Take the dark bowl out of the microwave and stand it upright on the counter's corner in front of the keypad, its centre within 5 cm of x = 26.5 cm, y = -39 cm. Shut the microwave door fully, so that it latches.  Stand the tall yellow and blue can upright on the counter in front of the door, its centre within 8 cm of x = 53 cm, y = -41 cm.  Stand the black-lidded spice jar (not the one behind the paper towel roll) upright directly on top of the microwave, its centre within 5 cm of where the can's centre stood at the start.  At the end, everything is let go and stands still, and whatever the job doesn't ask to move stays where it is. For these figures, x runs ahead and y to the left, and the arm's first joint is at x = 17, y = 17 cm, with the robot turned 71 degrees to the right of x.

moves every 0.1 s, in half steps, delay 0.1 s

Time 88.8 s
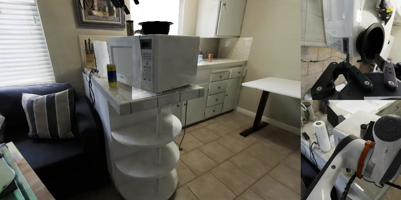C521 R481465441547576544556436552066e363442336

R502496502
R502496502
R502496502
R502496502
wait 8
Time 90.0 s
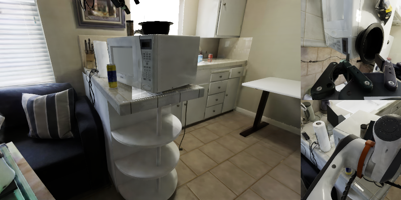C521 R482465442547576544556435552066e364442337

hold
R512516510
R525532520
R538544533498502500500
R544552538
R533536529
R531530528
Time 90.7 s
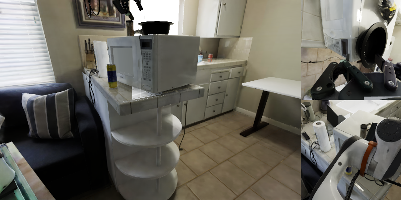C521 R486471445547577544556436552066e367442340

R528522524
R526520522
R519514517
R517514516
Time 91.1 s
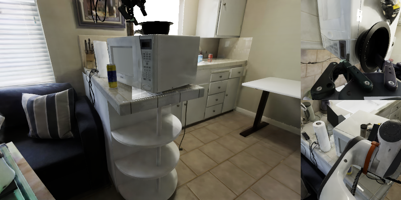C521 R490476449547577544557436552066e371442343

R514512514
R514510512500504498500
R514510512
R514510512
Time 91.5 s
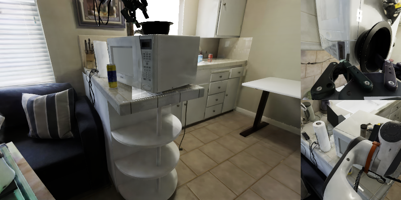C521 R492478451547577544557436552066e373442345

R514510512
R512510510
R509506509
R505502505
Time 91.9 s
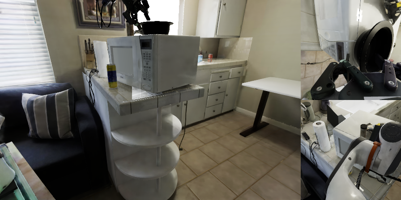C521 R494480452547577544557436552066e375443346

R503498504
hold
hold
hold
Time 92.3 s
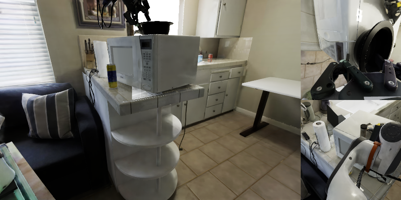C521 R495480453547577543556436552066e375443347

hold
hold
hold
R502500498
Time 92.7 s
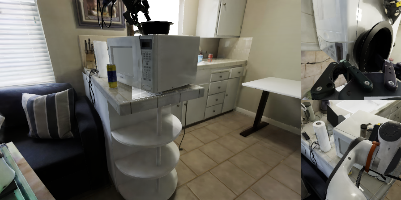C521 R494480453548577543557436551066e375443347

R501502496
R501502496
R501502496
hold
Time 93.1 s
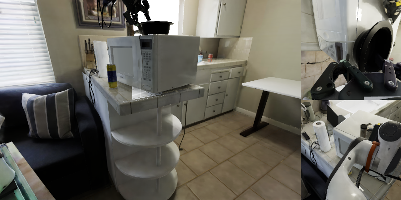C521 R495480453548577543557436551066e375443347

hold
hold
hold
R498502500500500500460
R500502500500500500460
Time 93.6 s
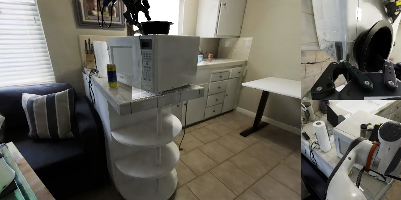C521 R495480453548577543557436551064e375443347

R500502500500500500460
R500502498500500500460
R500500498500500500460
R498500498500500500469
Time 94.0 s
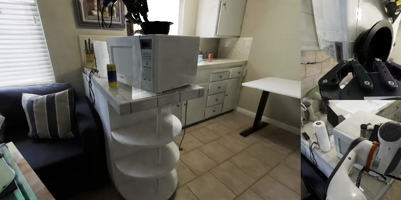C521 R495480453548577543557436551027e375443347

R498500500500500500479
R498500500500500500486
R498500500500500500487
R498500500500500500487
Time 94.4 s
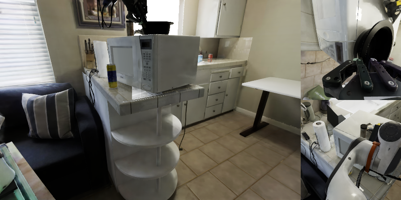C521 R495480453548577543557436551014e375443347

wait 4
R495480495
R491462491
R481448483
R472438474
R474452476
R481468481
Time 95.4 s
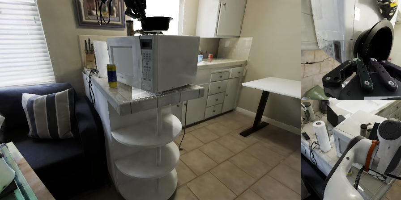C521 R493475452549575544556434550014e374443345

R488482488
R493492493
R495496495
R495496495
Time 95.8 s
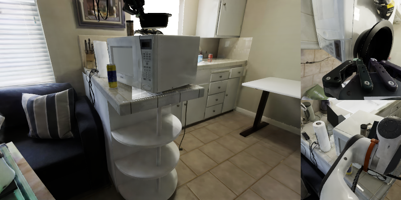C521 R492472450549575543556434550014e372442344

R495494497
R498492498
R500494498
hold
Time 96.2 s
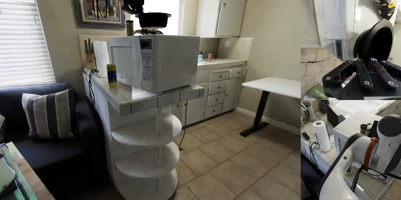C521 R491472450548577543557436551014e372442344

hold
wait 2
R479500481
R456500462
R434500444
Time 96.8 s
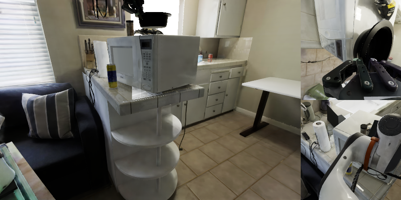C521 R491471449548577542557436551014e371442343

R416500430
R407502422
R404506420
R404510420
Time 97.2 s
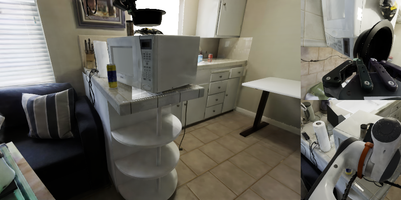C521 R482469441548577542557436551014e363442337

R405512422
R405512424
R407512426
R408516428
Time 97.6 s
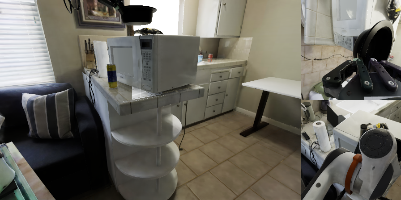C521 R470469431548577541557436552014e351445327

R408522429
R415542434
R422560441
R439582457
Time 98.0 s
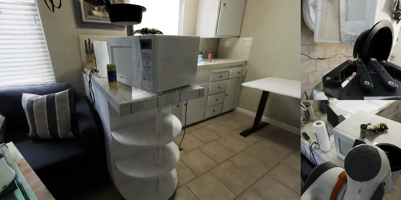C521 R459470421548577541558436551014e341449318

R455596471
R474604488504496499490
R488606500506496497490
R495606507506496497490
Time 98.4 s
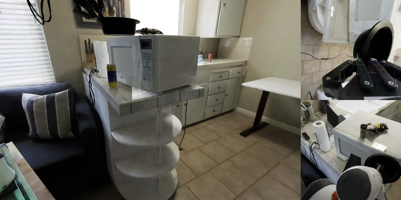C521 R453483416547579540559438552014e334453313

R498604511505496495490
R498602511505496495490
R500600510505496495490
R500600510505496495490
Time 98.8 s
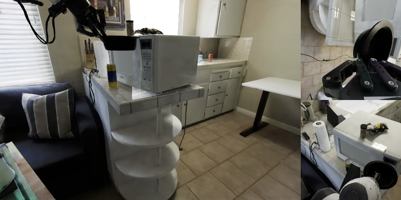C521 R453499416547579540559438552014e334454313

R504602512505496495490
R504602512505496495490
R506604511503496495490
R506602511503496495490
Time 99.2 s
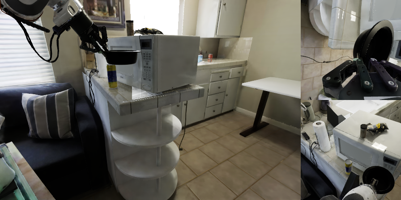C521 R453513417547578541559438551014e336452314

R506602511503496495490
R506602511503496495490
R508604511503496495490
R508604511503496495490
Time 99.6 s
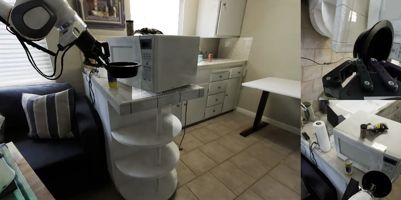C521 R454528418547578542559438551014e341449318

R510604513501496496490
R510598513
R510586513
R510572511
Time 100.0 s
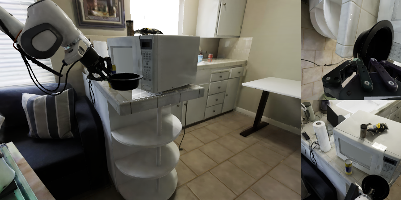C521 R455543419546578542559438551014e349445325

R507548509501496496490
R505540507503496495490
R505532505503496493490
R503530506503496493490
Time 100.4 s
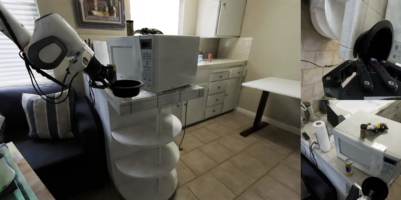C521 R456551420546578542559438552014e356443332

R503528504503498495490
R503526504
R500524502501498496490
R501522504501496496490
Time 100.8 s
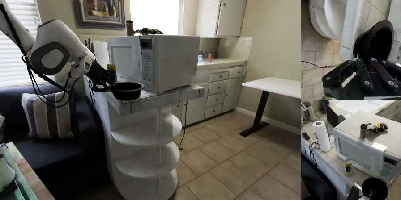C521 R457555421546578542559438551014e360442335

R501520504503496493490
R501514504503496493490
R500510502503496493490
R500504500501498496490
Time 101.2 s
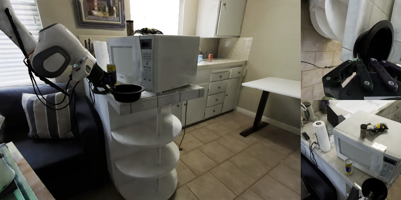C521 R457557421546578542559438552014e363442337

hold
hold
hold
R498504500
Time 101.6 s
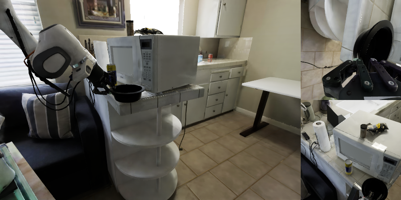C521 R457557421546578542558437552014e364442338

R496502501
R496502499
hold
hold
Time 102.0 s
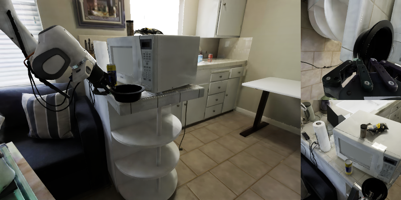C521 R457558421547577543557436552014e364442338

hold
hold
hold
R498500498500500500540
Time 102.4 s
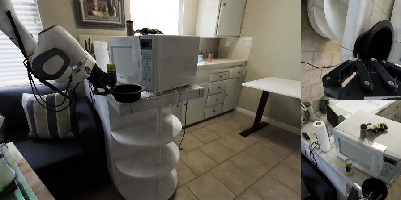C521 R457558421547577543557436552014e364442338

R498498498500500500540
R498498498500500500540
R498496498500500500540
R491478491500500500540
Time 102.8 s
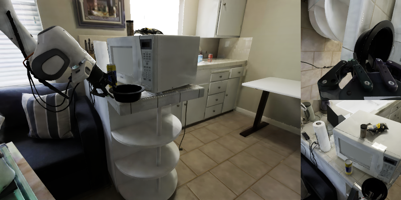C521 R457558421547577543557436552040e364442338

R483464482500500500540
R474444474498498502534
R465428469495498507525
R462416465491500509515
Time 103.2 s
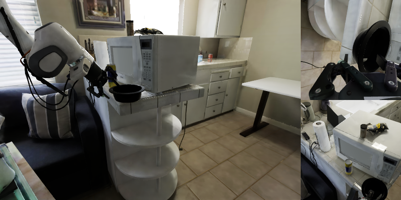C521 R456554420547577543557436552078e359443334

R462410463490500512506
R464406463490502512500
R468406465488502512500
R481432471491504507500
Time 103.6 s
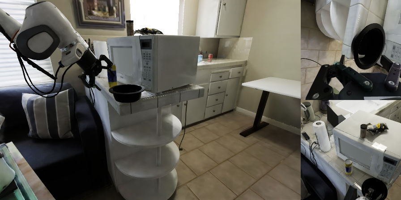C521 R450543416542581540560442555088e345447322

R493458479493504505500
R499484484494504503500
R504496487494504503500
R506500489494504503500
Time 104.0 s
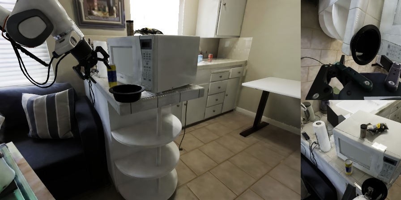C521 R448536415541582540560443556088e338451316

R506500489494504503500
R507498491496504503500
R505496495
R504496499
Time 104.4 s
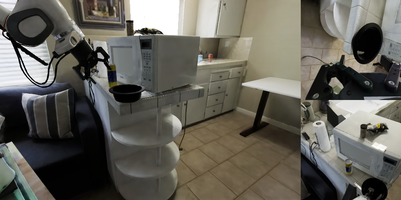C521 R448536413540583538561445557088e338451317

hold
hold
hold
hold
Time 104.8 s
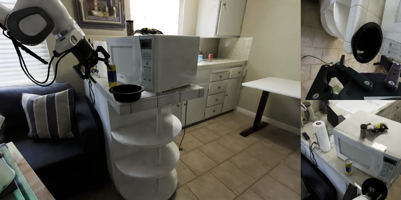C521 R449536413540584537562445556088e337451317

hold
hold
hold
hold
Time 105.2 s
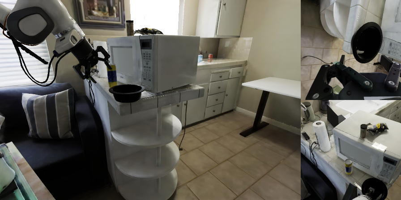C521 R449536413540584537562445556088e337451317

hold
hold
hold
hold
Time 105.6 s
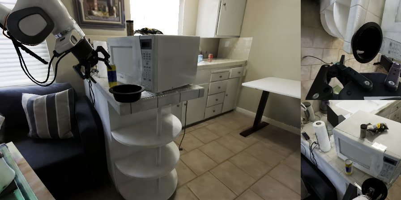C521 R449536413540584537562445556088e337451317

hold
hold
hold
hold
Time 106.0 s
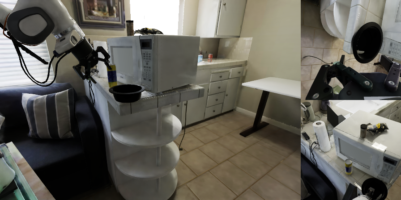C521 R448536413540584537562445556088e337451317

done
